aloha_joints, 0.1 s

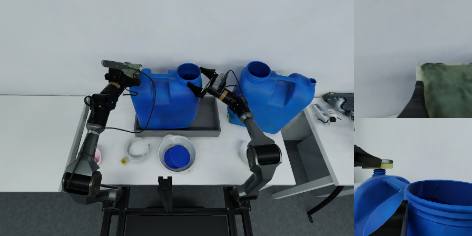R joints 6 99 -76 -63 -59 57, 445 -76 383, 52 84 18, 85 -53 1, 100. L joints -9 80 -87 -10 28 8, 441 209 420, 94 -22 -27, -23 -97 1, 72. Camera -129 21 996, 51 -2 -86, 0 -100 2
[-0.165, 1.401, -1.524, -0.174, 0.488, 0.144, 0.72, 0.105, 1.727, -1.333, -1.092, -1.021, 0.994, 1.00]

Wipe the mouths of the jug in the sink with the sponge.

[-0.271, 1.430, -1.554, 0.033, 0.500, -0.060, 0.61, 0.105, 1.727, -1.333, -1.092, -1.021, 0.994, 0.80]
